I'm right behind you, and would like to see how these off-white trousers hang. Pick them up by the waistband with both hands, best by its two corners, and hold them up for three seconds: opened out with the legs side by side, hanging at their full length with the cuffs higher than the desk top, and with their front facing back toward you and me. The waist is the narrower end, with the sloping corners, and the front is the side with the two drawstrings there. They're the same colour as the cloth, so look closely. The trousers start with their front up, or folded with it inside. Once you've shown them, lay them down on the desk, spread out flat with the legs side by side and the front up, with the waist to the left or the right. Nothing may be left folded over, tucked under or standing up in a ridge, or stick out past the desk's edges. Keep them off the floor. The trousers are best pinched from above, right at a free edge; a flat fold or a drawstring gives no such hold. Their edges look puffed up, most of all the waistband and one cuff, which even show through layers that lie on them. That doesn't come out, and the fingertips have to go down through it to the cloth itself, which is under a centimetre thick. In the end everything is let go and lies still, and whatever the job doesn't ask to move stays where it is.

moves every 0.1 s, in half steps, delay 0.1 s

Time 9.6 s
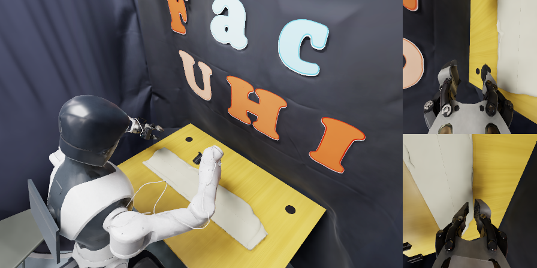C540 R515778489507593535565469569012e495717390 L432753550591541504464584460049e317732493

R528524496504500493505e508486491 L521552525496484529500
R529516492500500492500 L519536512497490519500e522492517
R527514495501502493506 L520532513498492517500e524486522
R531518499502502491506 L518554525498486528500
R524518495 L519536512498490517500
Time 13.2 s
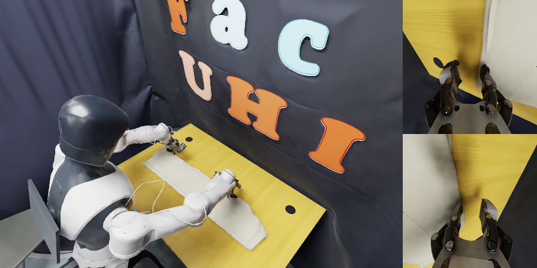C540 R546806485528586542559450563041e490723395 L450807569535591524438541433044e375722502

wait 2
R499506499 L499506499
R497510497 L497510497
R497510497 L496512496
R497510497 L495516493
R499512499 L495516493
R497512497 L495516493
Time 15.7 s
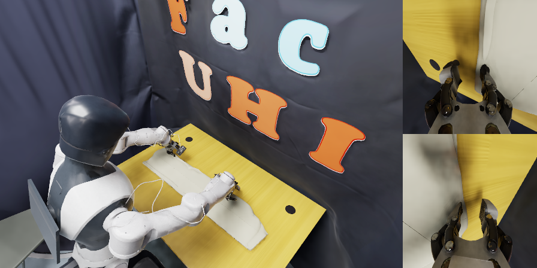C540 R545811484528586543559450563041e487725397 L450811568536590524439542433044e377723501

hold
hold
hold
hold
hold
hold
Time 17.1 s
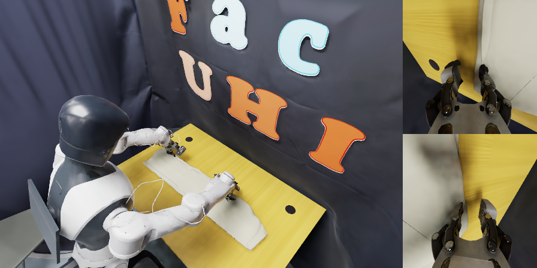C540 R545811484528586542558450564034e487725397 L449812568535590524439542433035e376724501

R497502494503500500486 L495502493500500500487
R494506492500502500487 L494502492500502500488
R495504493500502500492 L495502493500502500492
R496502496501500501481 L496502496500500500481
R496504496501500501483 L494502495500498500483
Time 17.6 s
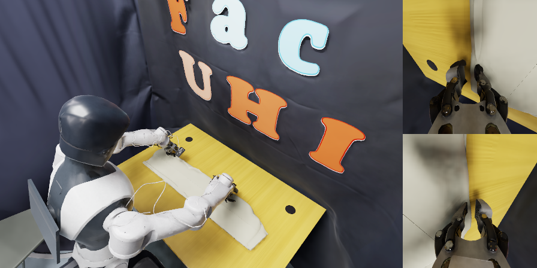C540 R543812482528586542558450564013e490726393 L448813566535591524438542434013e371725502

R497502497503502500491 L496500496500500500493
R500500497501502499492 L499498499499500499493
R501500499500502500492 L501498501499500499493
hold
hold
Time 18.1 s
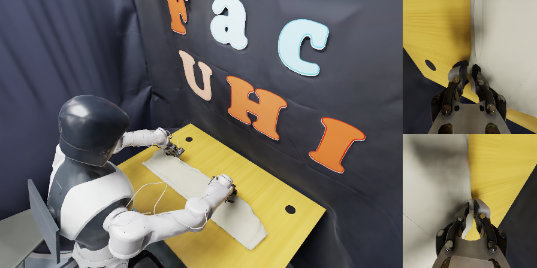C540 R543813482528586542558449564009e491726391 L447813565535591523438541433008e370725503

hold
hold
R501484501499500501492 L501484501
R503468503 L501470501497500503493
R504444504497498503492 L503450503496500504493
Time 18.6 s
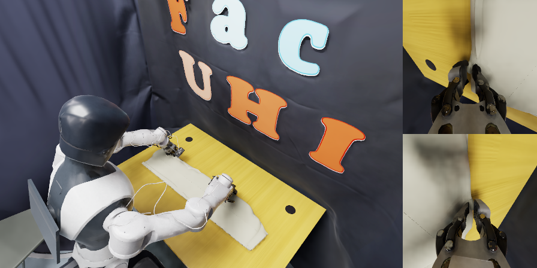C540 R542812482527587542559451564009e491725391 L447812565534591523438540433008e369725503

R506432503496500504492 L504438504496500504493
R506452505 L504458504
R506476505 L504482504
R501494501
R503494503
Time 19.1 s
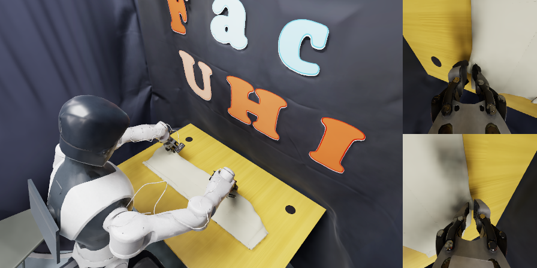C540 R542803482525588540560454565009e494721390 L447803566532592521437537432008e368721505

R503496503
R503496503
R501496501
R501496501
hold
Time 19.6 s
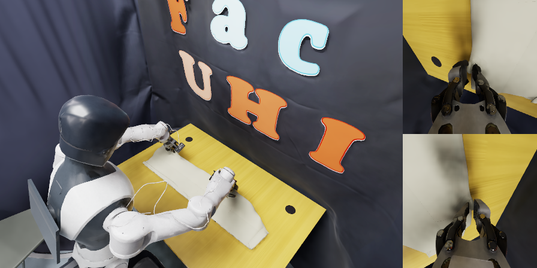C540 R543803482525588540560453565009e494721390 L447803566532592521437537432008e368721505

hold
hold
hold
R497478497497500500492 L499482499
R494458495494500503492 L496464496497500503493
R491436492495498506492 L493444493496500504493
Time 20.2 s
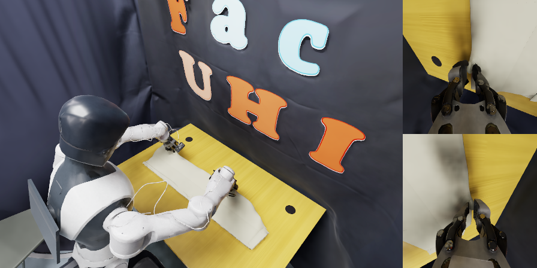C540 R542800481525589538560455566009e495719389 L447801565531593520437536432008e367720506

R488424489495500506492 L492430490494500503493
R484416482495500506492 L488422486494502503493e472434528
R474414479495498509492 L481420482496502507493e470416530
R466418472495498509492 L472424477498502509493
R462424468493500507492e522452464 L466428472498502509493
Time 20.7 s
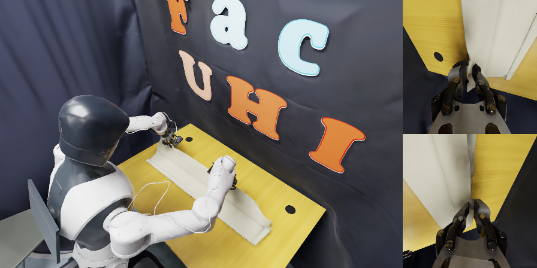C540 R538782476519593532563463569009e500711382 L443784560527595513435528429008e360708511

R457434461492498509492e519450461 L462438465495502509493
R457438455492498506492 L463442461495502506493
R454450453493498507492 L461452459496502507493
R454460453493498507492 L458462459496502507493
R467474465496498504492 L470474470
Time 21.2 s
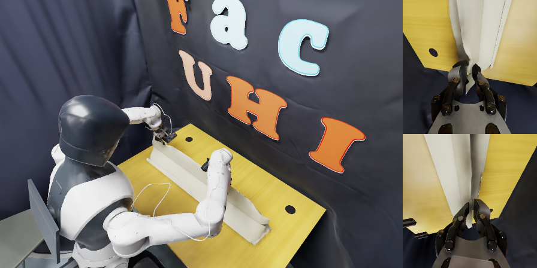C540 R527767465512596525565473571009e505702372 L433771550520598507433519428008e350696513

R466478463494498503492 L469480469497500503493
R457482452492500506492e505468464 L461480459495500506493e464466497
R464486462493500505492e504466471 L467484468e471468496
R464488459494498503492 L466488466497500503493
R454492450493498505492 L458492457495500506493
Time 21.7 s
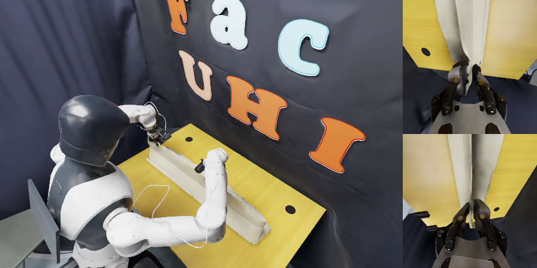C540 R518761455508598520566480572009e506696364 L425766541517599504433514428008e341690513

R461496457495500506492 L466496463496500504493
R463502458495500506492 L466500463496500504493
R454508450493498505492e498476466 L457506455495500506493
R455508451493498505492e499472469 L458508457495500506493
R455512451493498505492 L458514457495500506493
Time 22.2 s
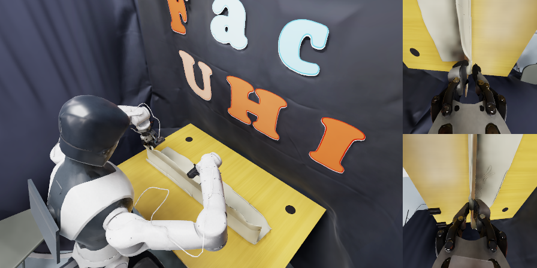C540 R507761444503599515567486573009e506693356 L415765531513599499432508427008e332688511

R454518450495500506492 L455518454495500506493
R455520451493500507492 L457520455495500506493
R457524452492498506492 L455526454495500506493
R454530450492498506492e497492476 L452536451493500507493
R458530454493500507492e496488478 L457536455493500507493
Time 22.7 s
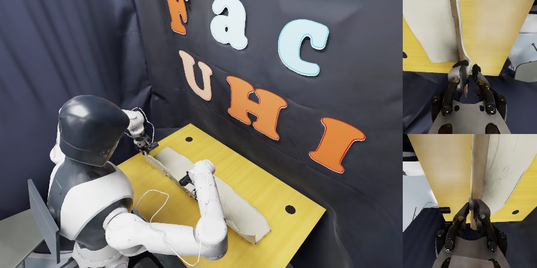C540 R497765432499599511568493573009e506692349 L406768520510599496432504427008e324688509

R460534455493500507492 L458538459493500507493
R460540455492498506492 L461536462495498506493
R461540459493498505492 L464536465495498506493
R463546461493500507492 L469540469495500506493
R463554458492500509492 L469548469493500505493
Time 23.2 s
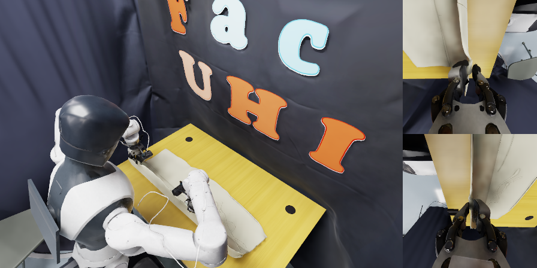C540 R487773423494600506568500574009e506693344 L396777510504599491432496427008e319691507

R466552461492498506492 L469544469493498505493
R467554465492498506492 L470548473495498506494
R467562465490500508492e502514504 L473554476496500504494
R472558466490500508492 L475552477495500506494
R474562469492498506492 L479554478495498506494
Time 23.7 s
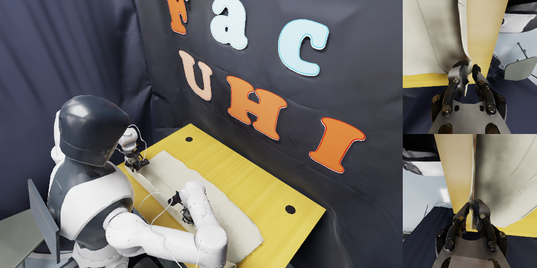C540 R480786415489599500568507573009e506697343 L390788503501599486432490428008e318693506

R478568474492498506492 L481560482495498506494
R473570470491500510492 L476562478493500507494
R500500500500500500492 L500500500500500500493
R500500500500500500492 L500500500
R500506500 L508492510
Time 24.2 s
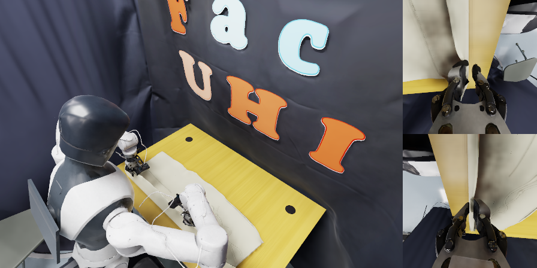C540 R482790416490600502568505573009e506698345 L389795503500599485432489427008e320695507

R501504499 L504498504
R497504497 L503498503
R497504497 L503498503
R497504497
R501480501504498498492 L503470506510500492494
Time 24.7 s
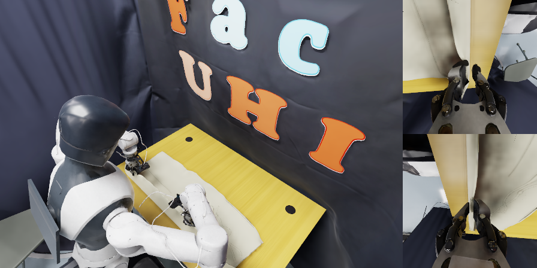C540 R482791416491600502568505573009e506698344 L390794503500599485432489427008e319695507

R506454505510496495492 L505442507519500485494
R519428520512496490492 L518422519520500483494
R530418533515498487492 L531416531516500485494
R543416548518500484492 L545416549518500484494
R551420554518500484492 L554420557519500482494
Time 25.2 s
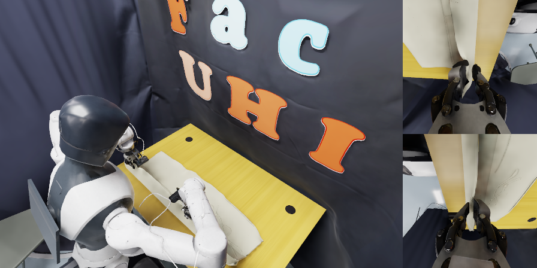C540 R486777421498599511567494574009e505694341 L394779507511599498432506427008e312692503

R552438556516498485492 L552438556518500484493
R549454553515500487492 L549454553515500487493
R545464549512500490492 L546464550514500488494
R546472553511500491492 L548472554512500490494
R549478556511500491492 L549480556509500490494
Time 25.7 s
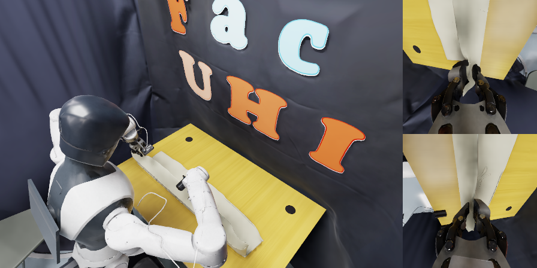C540 R498765434509597523565477572009e505691343 L406766520523597511434524429008e315690504

R548484554509500490492 L548484554508500491494
R548490554508500491492 L548488554510498492494
R548494554508500494492e504514534 L548494554508498494494e536512517
R548496552508500494492e504518531 L548498552507500493494e538514515
R546502553507500495492 L548504552505500494494
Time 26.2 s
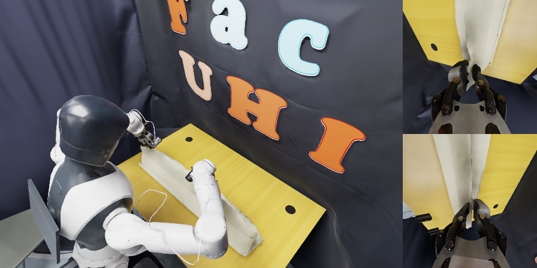C540 R511761447516594531563466570009e506691351 L418763534530593519436535432007e323690508

R548502554506500497492 L548504552504500496494
R540500545504500496492 L539502543504500496494
R534500539 L536504538
R535502542503500497492 L534506539504500498494
R524502527 L525502526
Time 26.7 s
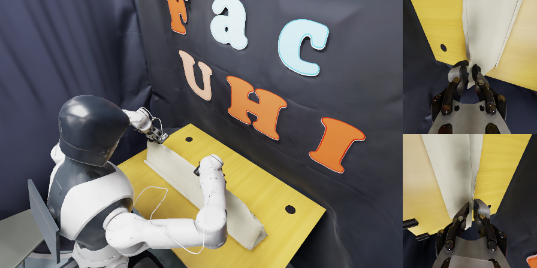C540 R521762459520592534562461569009e506692359 L429763546534591523437540433007e331692511

R508500510e500510506 L508502510
R485498487 L488502486
R469500469 L473502470
R457502452 L460504455
R451502447 L455506448
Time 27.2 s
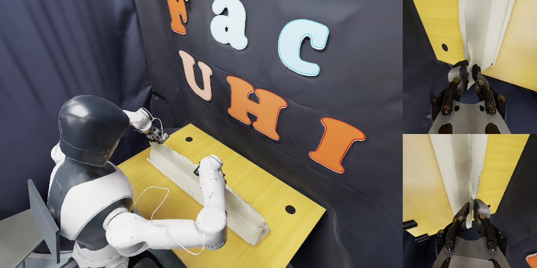C540 R520762457521591535562460568009e506694357 L427763544534591524438541434007e330692511

R458502457 L461506457
R458508457 L461510457
R455512451 L457514452
R452514448 L455518451
R454520450e495524455 L457524452
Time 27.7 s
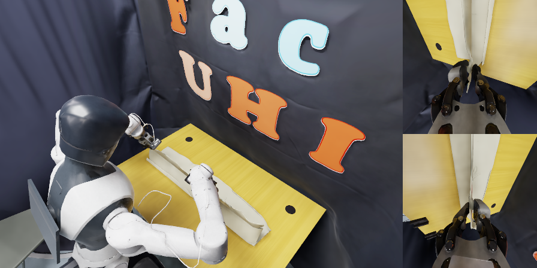C540 R509764445520591535562460568009e506695346 L417765533535591524438541434007e319692506

R454528450e492528455 L455530451
R455532451 L458532454
R455536454 L460536455
R458538457497500503492 L463538461496498502494
R463538461 L466536463
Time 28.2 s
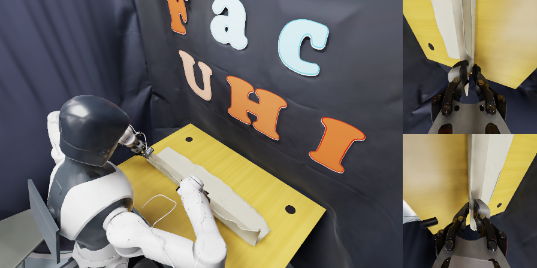C540 R497771433520591535562460568009e504700337 L406773521534591523438540433007e310693501

R475526471 L478524474
R479524475497498503492 L482522481499500501494
R482524481 L485522484
R484522482 L485522487497500503494
R487520485 L488518489
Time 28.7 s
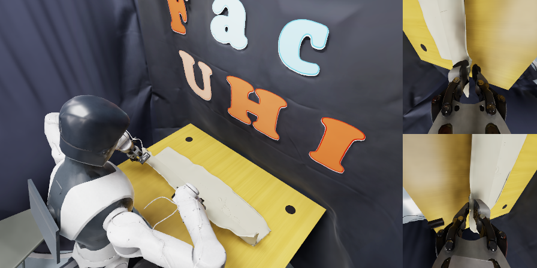C540 R493776428519592534562461568009e503702333 L402777516533592522437539433007e307694500

R488516489497500503492 L491514492
R488514489 L491512492
R490512491 L491512492
R490512488 L491512492
R491512489 L493512493
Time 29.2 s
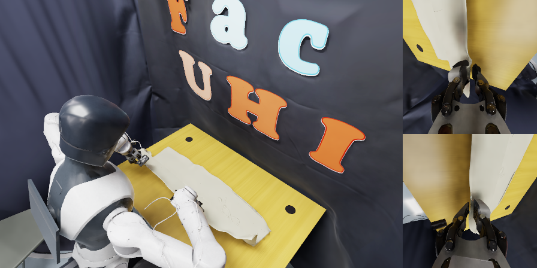C540 R491779426519592534562462569009e503703333 L400780514533592522437538433007e306694499

R493510493 L496508496
R496506496 L497504497
R497502497
R497502497
R497502497
R497502497
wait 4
R485506484499500501492 L485510487497500503494
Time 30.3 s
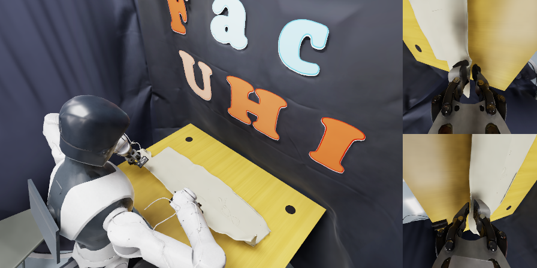C540 R490781425518593533562463569009e503703332 L399782513533592522437538432007e305694498

R472510469497500503492 L470518470
R461520459494500503492 L460526458496500504494
R460526455494500503492 L458528454494500503494
R460536455495500506492 L460534455493500505494
R461542457493500507492 L461540457492500506494
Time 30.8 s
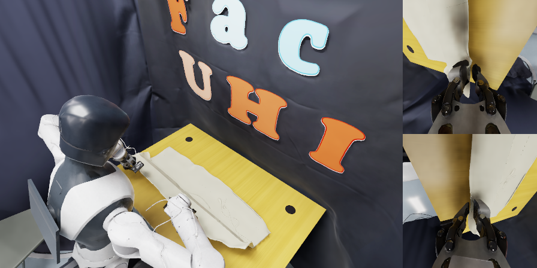C540 R483785417516594531563466570009e501705328 L392787506530593519436535432007e302694496

R466548461492500506492 L464544462492500509494
R469550463492500506492 L467548465492500509494
R472556469493502507492 L473554473495500506494
R478558474495502506492 L478556477496500504494
R487538485 L484536485
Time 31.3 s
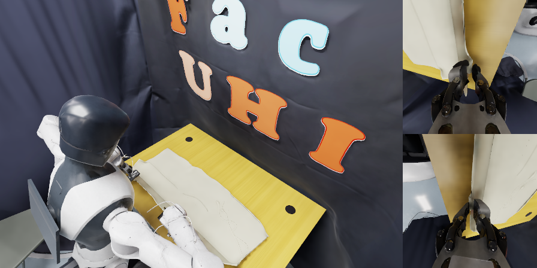C540 R475797408511596526565474571009e500708327 L385798497526596514434528430007e302695496

R492534490e499520504 L490532491497500503495
R495536493497500500492e499522504 L493534493497500503495
R494538492 L491536492
R496524496 L494524497
R499520499499500501492 L496520499497500503495
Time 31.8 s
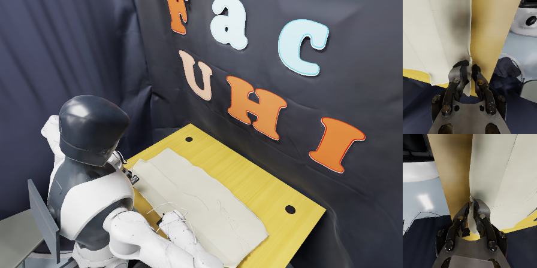C540 R472806406510597523565476572009e500712328 L382806495524596512434525429007e306697499

R500520497 L499520499
R501518499 L499518499
R501516499 L499514499
R500516500499500501492 L499514501
R500516500 L497514500
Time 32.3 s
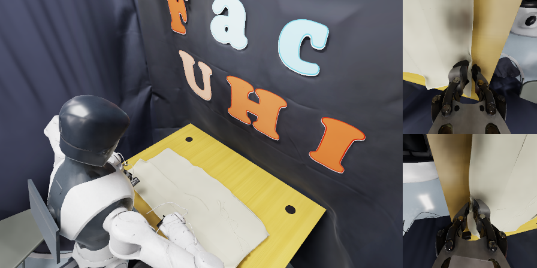C540 R472810406509597523565477572009e500713330 L382810495523597511434524429007e308699500

R500516500 L497514500499500501495
R501510499 L499510499
R501504499 L500506500
hold
hold
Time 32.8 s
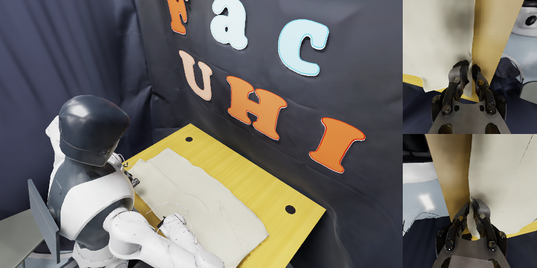C540 R472812405508597523565478573009e500714330 L382812495522597511434523429007e309700501

hold
R503502500499502501525 L500500500499500501528
R501502501499502501525 L500500500500500500528
R501500501500500500520 L501500501500500500522
R500498503500500500505 L500500500500500500505
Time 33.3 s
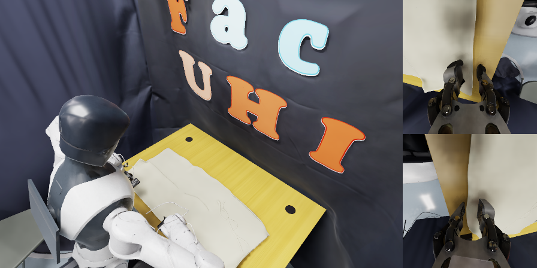C540 R472813405508597522566479572030e501714331 L382813495522597511434523429031e309700501

hold
hold
hold
R500494500500500500521 L500494500500500500521
R500488500500500500521 L500490500500500500521
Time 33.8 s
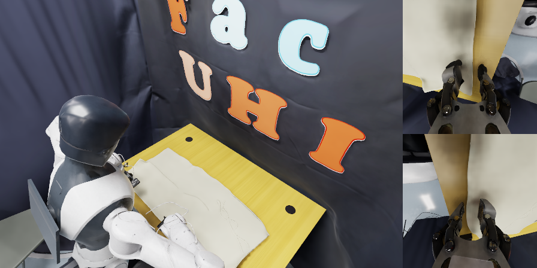C540 R472812405508597522566479572036e501714330 L382813494522597510434523429037e309699501

R517456502495510512513 L519452518493502505507
R536428503488520522500 L537416534486504512500
R556436510498524514500 L559414551497506503500
R554462506505522507500 L562434551504510496500
R546478494503522508500 L551448539504510496500
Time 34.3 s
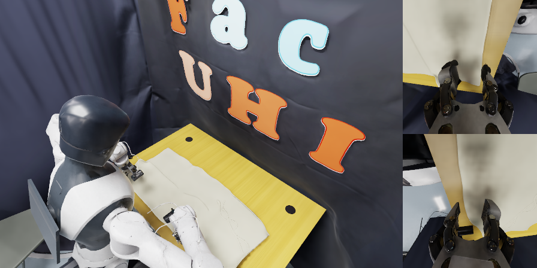C540 R478802405498599517576490564053e499709326 L388799500517599503430514430049e310697501

R532486497502516504500 L535466529506506497500
R532488497502518504500 L535468527504508496500
R535490494503520506500 L544462529504512496500
R548488492505524507500 L556454540507512493500
R532492494503516506500 L538468527504508496500
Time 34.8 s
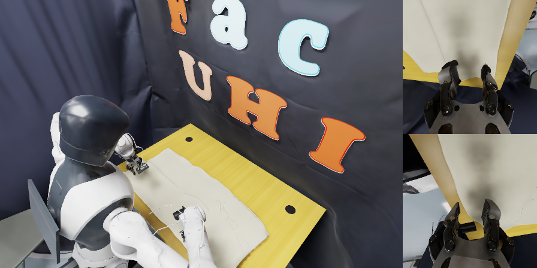C540 R486798404495598519586494551053e497706320 L398790507520598505424519438049e313695504

R534490496503516503500 L537468525503508494500
R535490494503520506500 L545462528504512493500
R546488491505524507500 L556454537507514490500
R532492494504516504500 L537468525505508494500
R538490494504520504500 L538468524507510490500
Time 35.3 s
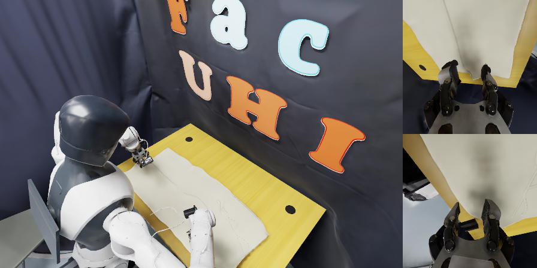C540 R494796402493597523593498536053e494705315 L409781514526596506420525446049e317694506

R545486492505526507500 L549462523508518483500
R549486491503524506500 L548462525508516483500
R552488490505528507500 L546462520508518480500
R557486487506534508500 L553458522509522476500
R545490489504524504500 L533470517506512484500
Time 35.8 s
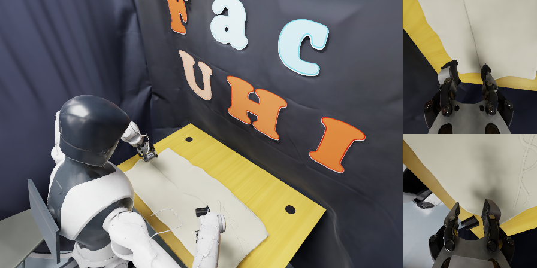C540 R505793400492596528599504515053e492704312 L420772518542591507417541462049e318693506

R538496486506524500500 L533470517508512483500
R539500478507532498500 L549460518510520477500
R530502479504522498500 L535470515506512484500
R524506476504522498500 L536470517505514483500
R530508470508532497500 L549462518509522476500
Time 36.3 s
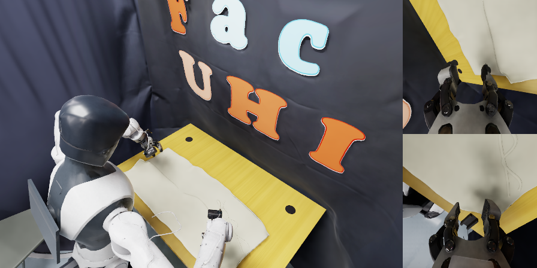C540 R514792396500594534600503494053e488703307 L430764522557582506421556476049e318693506

R519508474504524498500 L533472517506512484500
R519510474504522498500 L530478509505512483500
R530510470507530495500 L541472505506518473500
R535512459507538495500 L540476504503520470500
R534512460507538495500 L535484500501520469500
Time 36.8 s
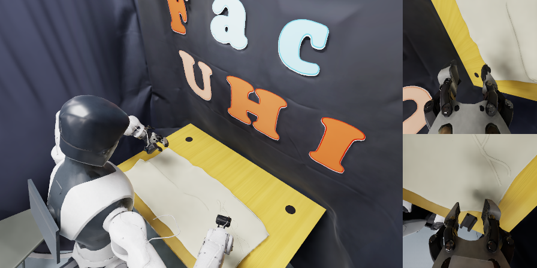C540 R522793390513592538595500468053e483702302 L441756525574567500433574492049e319694507

R532512462507538495500 L534488498501518469500
R532512462507536495500e488484489 L532490497502518472500
R535520459507536495500e493486493 L517498499501510484500
R536528454506534497500 L501506501
R522524466503522500500 L497504500
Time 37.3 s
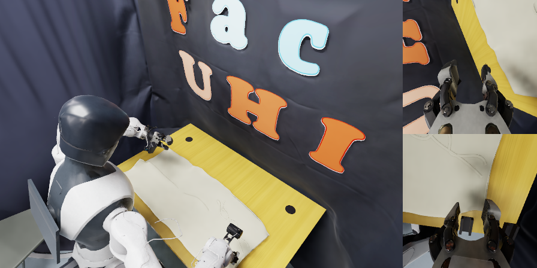C540 R532796382530587538579500439053e479700299 L448752524586550490450587501049e321695508

R515528478500510500500
R512534484
R509536481
R508530485500502500500
R507524490
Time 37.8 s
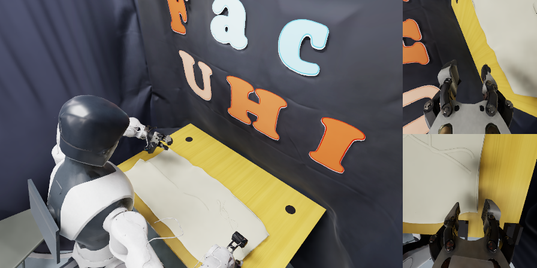C540 R536803377533587537575500434053e481701300 L448752524586550490450587501049e321696508

R502520491
R502518491
R502516491499502501500
R502516491
R503516494
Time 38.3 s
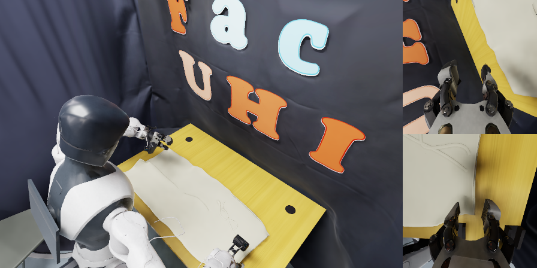C540 R537807375533587537574500433053e482701301 L448752524586550490450587501049e321696508

R503512494
R498508496
R498504496
R497504497
hold
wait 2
